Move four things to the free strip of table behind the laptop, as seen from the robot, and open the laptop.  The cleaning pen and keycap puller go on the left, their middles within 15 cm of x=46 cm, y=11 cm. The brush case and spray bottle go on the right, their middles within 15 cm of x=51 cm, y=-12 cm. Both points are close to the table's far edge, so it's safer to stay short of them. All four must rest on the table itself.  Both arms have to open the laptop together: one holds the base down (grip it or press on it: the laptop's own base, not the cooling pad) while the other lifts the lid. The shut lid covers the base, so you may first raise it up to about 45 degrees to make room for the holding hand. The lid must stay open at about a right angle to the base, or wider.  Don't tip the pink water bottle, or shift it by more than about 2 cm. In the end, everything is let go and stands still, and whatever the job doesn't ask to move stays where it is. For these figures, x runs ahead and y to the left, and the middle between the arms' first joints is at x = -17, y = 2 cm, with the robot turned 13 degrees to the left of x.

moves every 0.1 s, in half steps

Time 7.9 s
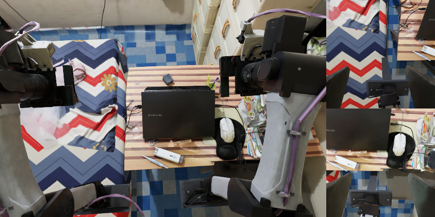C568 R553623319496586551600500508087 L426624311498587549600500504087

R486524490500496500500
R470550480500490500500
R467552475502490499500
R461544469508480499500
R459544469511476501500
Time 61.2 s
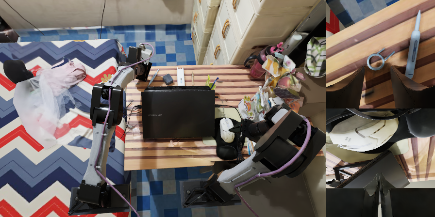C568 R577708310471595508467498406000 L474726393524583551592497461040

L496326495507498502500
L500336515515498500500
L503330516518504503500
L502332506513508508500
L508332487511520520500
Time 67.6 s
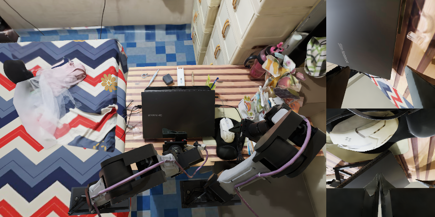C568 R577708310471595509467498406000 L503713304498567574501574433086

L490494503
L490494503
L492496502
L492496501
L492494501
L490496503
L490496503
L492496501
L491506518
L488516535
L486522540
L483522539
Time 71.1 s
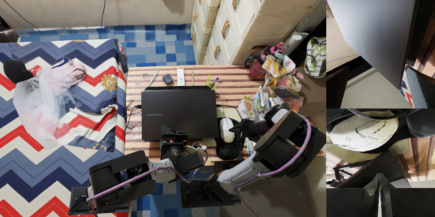C568 R577708310471595509467498406000 L501699305495551586494586449088

L497346509553484487500
L494330508553484487500
L494350513546484487500
L492354515544484488500
L492356515541484491500
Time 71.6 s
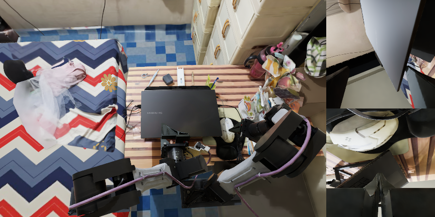C568 R577708310471595509467498406000 L501685304496539592497592460088

L490360516536486493500
L491368518532486494500
L493390517528486495500
L492410515526488496500
L499452509513494494500
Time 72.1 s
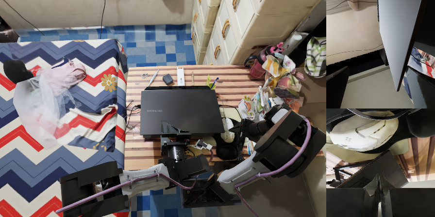C568 R577708310471595509467498406000 L501677305495534594497594465088

L504480505504498492500
L507498502499500492500
L506510513499500492500
L505520522499500492500
L496524520
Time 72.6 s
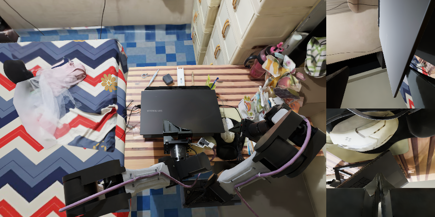C568 R577708310471595509467498406000 L504678307497533594502594467087

L486522521496500506500
L488516521496502506500
L490512522
L492512520497502505500
L491514518497500505500
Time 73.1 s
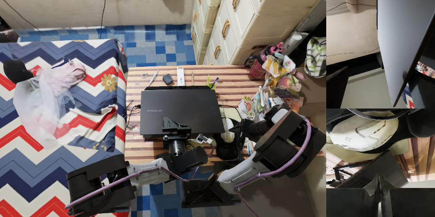C568 R577708310471595509467498406000 L503680311497534594502594466087

L489514518497500505500
L491512518
L492508513
L492506507
L493504504
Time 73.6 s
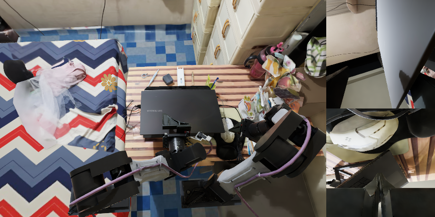C568 R577708310471595509467498406000 L503682313497534594500594466087

L492504502
L492504502
L492504502
L492504502
L492504502
L492504502
L492504502
L496502501
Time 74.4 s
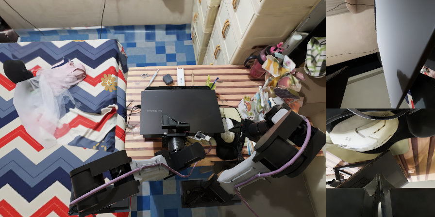C568 R577708310471595509467498406000 L502682314497535594500594465087

hold
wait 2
R481518506
R464538512
R441550513
R420554511496500506500
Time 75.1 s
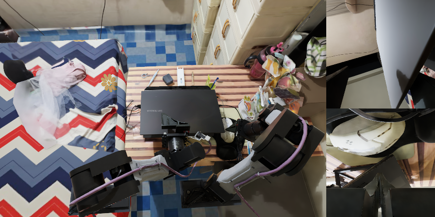C568 R574713312475596512467503406000 L502683314497535594500594465087

R432544505492502509500
R432538497490504509500
R431536495492504507500
R434540492492502507500
R449540491492502507500
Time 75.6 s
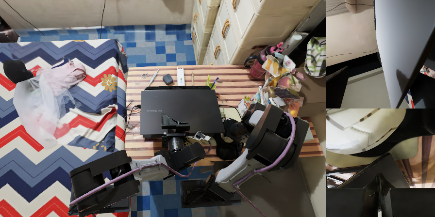C568 R563718313474596511467502406000 L502683314497535594500594465087

R470538493494502506500
R475538489492502507500
R482538489492500507500
R485536492492498507500
R487536494494498506500 L499478503504498499500
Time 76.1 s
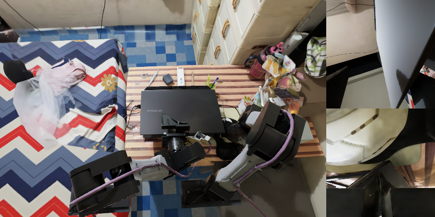C568 R562722313474596511465501406000 L502683314497535594500594465087

R491536499496498506500 L496458506506496500500
R493536498495498504500 L492438509512492498500
R491534499494496502500 L494424513518488496500
R493534498494496500500 L495408518518488496500
R493534498494496500500 L493390523518488496500
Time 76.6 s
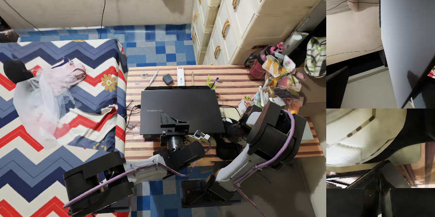C568 R561722313471595512464501407000 L501679314495534594498594466087

R494534500494496500500 L495374531517488493500
R493534498494496500500 L495370535517488493500
R494534500494496500500 L496382539515490493500
R494534500494496500500 L495384544515490493500
R493534498494496500500 L494384548515490493500
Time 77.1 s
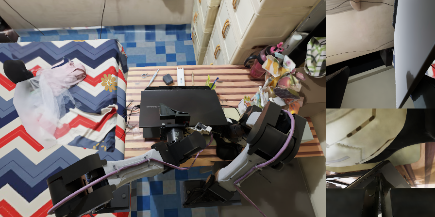C568 R561723313471595512464501407000 L500669318495535593499594465087

R494532500494496500500 L496382552515492493500
R494534500494496500500 L496388554515494493500
R494534500494496500500 L499392555512494492500
R494534500494496500500 L500398559510496493500
R494534500494496500500 L501402561510498493500
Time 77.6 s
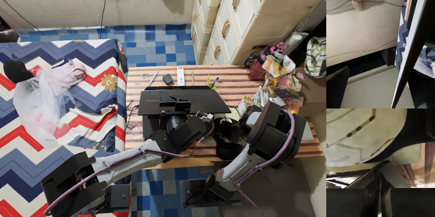C568 R561723313471595512465501406000 L500659327494536593498593464087

R496534499494498500500 L501406563510498493500
R496532499494498500500 L504412564508500493500
R496534499494498500500 L504418566508500493500
R496534499493496498500 L506424570509498495500
R496532499493496498500 L506434572510498497500
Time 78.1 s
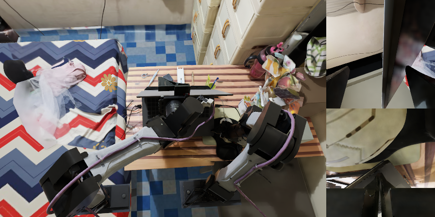C568 R561723313471595512464501407000 L499652336496537593500593463087

R496532499493496498500 L507442573508500498500
R496534499493496498500 L507452573505502496500
R496532499493496498500 L507458575
R496532499493496498500 L508466556
R496532499493496498500 L510472537
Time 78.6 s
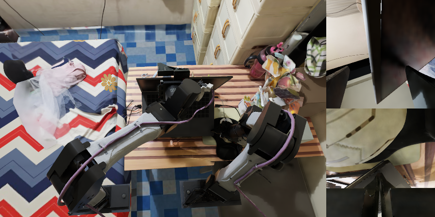C568 R561723313471595512464501407000 L499647347495536593500593464087

R496510493493496498500 L513468494
R496486489493496498500 L514458464
R496486489493496498500 L513458462
R508464491 L513446450508500493500
R515450493 L511448442508498491500
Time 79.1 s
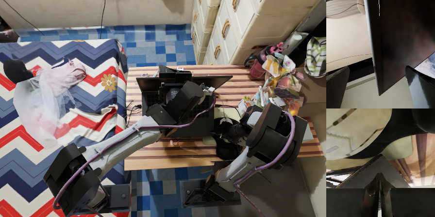C568 R560720311469595509465497407000 L500645343496537593497593463087

R519446494501496496500 L508456439506498494500
R524460503504496494500 L506466452506498492500
R530470507504496494500 L502474460504496494500
R527474506503496495500 L500478462504496494500
R527476506503496495500 L502478461504496494500
